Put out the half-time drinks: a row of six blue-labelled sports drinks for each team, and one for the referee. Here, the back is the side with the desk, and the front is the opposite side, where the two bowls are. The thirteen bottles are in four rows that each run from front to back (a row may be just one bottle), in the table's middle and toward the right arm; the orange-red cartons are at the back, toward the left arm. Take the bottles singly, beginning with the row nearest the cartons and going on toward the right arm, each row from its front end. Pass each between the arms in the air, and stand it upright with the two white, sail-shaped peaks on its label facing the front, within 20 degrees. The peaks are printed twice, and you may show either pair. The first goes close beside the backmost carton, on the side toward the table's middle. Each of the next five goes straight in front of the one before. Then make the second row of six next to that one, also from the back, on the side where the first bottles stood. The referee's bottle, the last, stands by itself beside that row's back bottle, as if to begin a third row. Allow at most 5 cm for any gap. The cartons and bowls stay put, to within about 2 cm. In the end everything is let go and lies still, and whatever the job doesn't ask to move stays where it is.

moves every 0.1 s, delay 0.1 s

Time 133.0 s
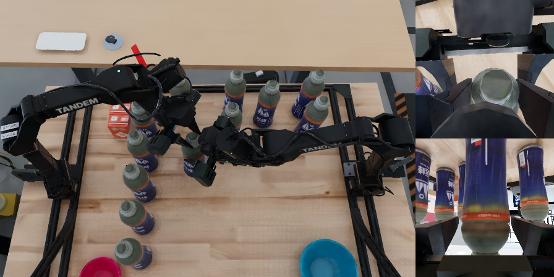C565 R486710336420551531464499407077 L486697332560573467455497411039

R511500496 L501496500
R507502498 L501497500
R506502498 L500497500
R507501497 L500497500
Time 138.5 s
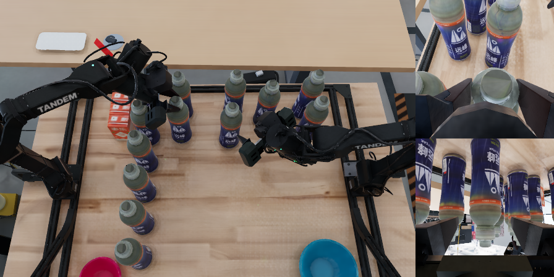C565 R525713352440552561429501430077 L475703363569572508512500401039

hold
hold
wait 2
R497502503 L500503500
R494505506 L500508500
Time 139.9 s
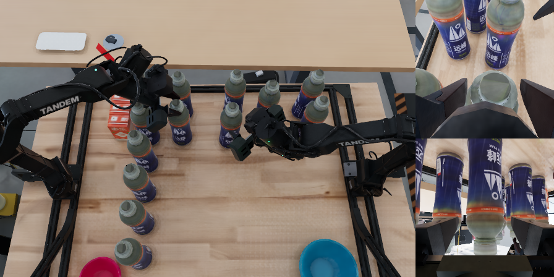C565 R519718358440552561429500430077 L475706363570571508511500401048

R492507507 L497501499
R492506507 L496499500
R492507508 L495497500
R492507508 L495496500
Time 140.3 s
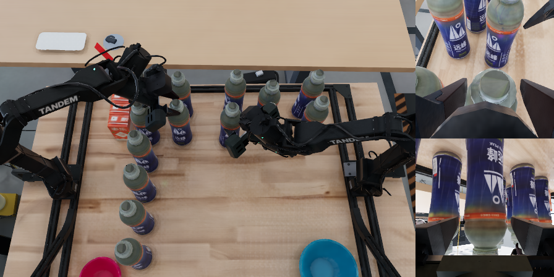C565 R516721361440552561429500430077 L474706363570571508512499401048

R492508507 L496495499
R492507507 L496496499
R495505506 L496496499
R496503504 L495496500
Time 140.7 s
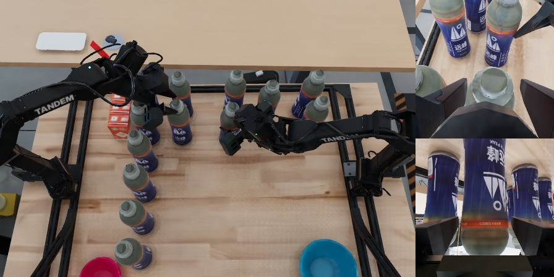C565 R513724364440553561429500430077 L473703363570571508512499401048

R498502501500499500460 L495496499
R499501500500500500460 L496496499
R500502499500500500460 L496496499
R500501500500500500460 L496496500
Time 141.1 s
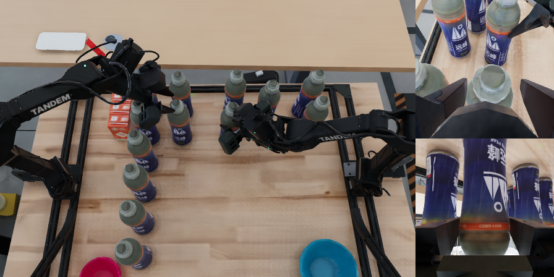C565 R513724365440552561429500430064 L471702363570571508512499401048

R500498501500500500460 L496497500
R499495500500500500460 L496498500
R499493499 L497499499
R500494500 L498499499
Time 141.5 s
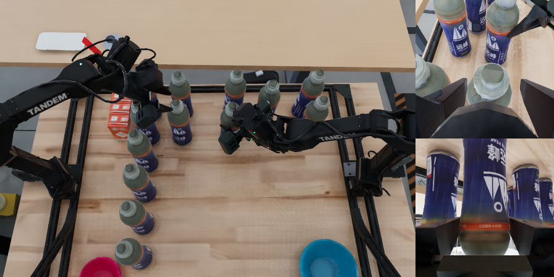C565 R513724365441554560429501430064 L470700363570571508512499401048

R499494500 L498499500
R499492501
R499491500 L498499500
R499491500
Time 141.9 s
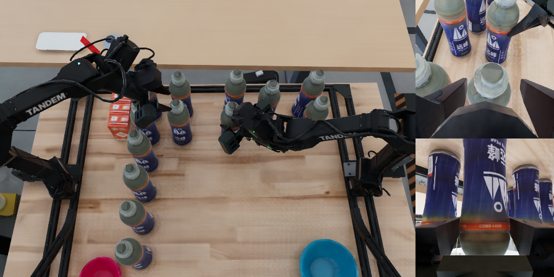C565 R513723365441554560429501429064 L469699363570571508512499401048

R499492501 L498499499
R499492501
R499493500
R499489500 L500495500500500501506
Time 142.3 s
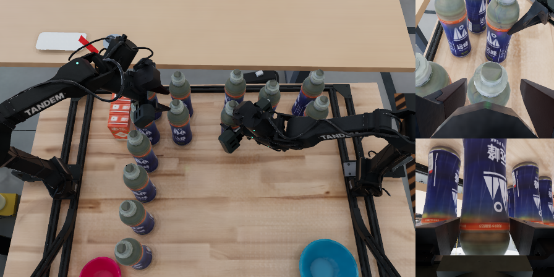C565 R513721365441554560429501429064 L469699363570571508512499401048

R499485500 L500490500500500500506
R499487501 L499493500
R500492501
R500496500
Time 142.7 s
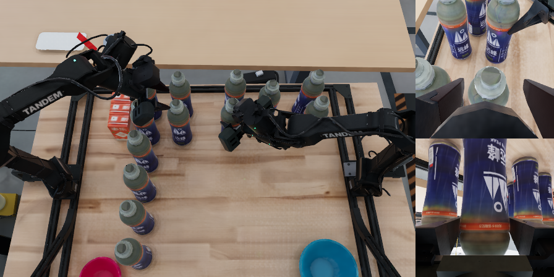C565 R513718365441554560429501429064 L469696363571570508512500401053

R499497500
R499496500
R499496501
R500498501
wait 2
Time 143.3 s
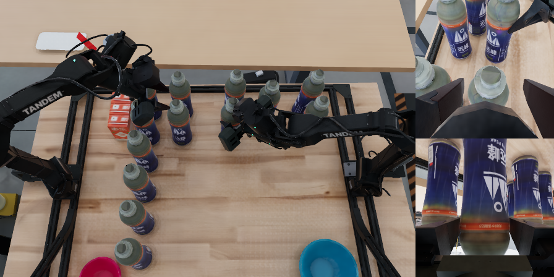C565 R513718365441553560429501429064 L469696363570571508512499401053

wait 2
R488496495500496501490
R463488483500487501490
R443481474500480501490
R451483476500482501490
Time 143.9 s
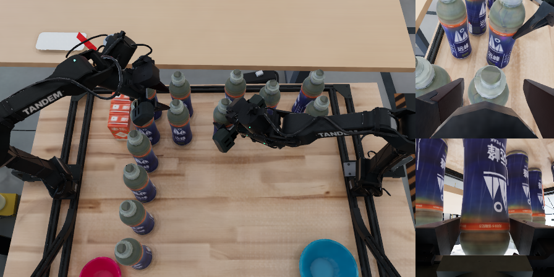C565 R504715361434553554437500423064 L469696363570571508512499401053

R477493487500491500490
R496499498
hold
hold
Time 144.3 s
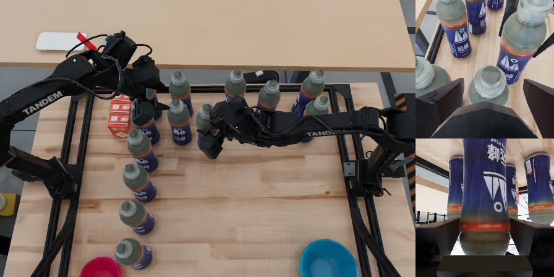C565 R495712356428553545447500415064 L469696363570571508512499401053

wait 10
L515496496500502499500
L549486485501507495500
L574480471500511492500
L564483470500509493500
